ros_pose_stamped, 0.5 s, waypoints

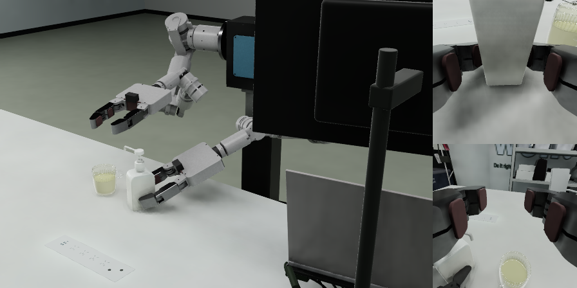R 891 -157 252, 99 -3 -15, -4 -100 0, 72. L 896 -31 33, 72 -58 -38, -63 -78 0, 60. Base. Camera 2235 967 867, -82 -44 -37, -47 88 0
right_pose: {position: {x: 0.8908, y: -0.1572, z: 0.2516}, orientation: {x: 0.757, y: -0.014, z: 0.654, w: 0.011}}
right_gripper: {position: 0.0723}
left_pose: {position: {x: 0.8956, y: -0.0309, z: 0.0330}, orientation: {x: 0.783, y: -0.275, z: 0.526, w: 0.186}}
left_gripper: {position: 0.0601}
base: {forward: 0.0000, left: 0.0000, turn_left: 0.000}

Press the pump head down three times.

right_pose: {position: {x: 0.8777, y: -0.2596, z: 0.2512}, orientation: {x: 0.755, y: -0.076, z: 0.648, w: 0.068}}
right_gripper: {position: 0.1006}
left_pose: {position: {x: 0.8975, y: 0.0845, z: 0.0321}, orientation: {x: 0.792, y: -0.249, z: 0.533, w: 0.164}}
left_gripper: {position: 0.0590}
base: {forward: 0.0000, left: 0.0000, turn_left: 0.001}
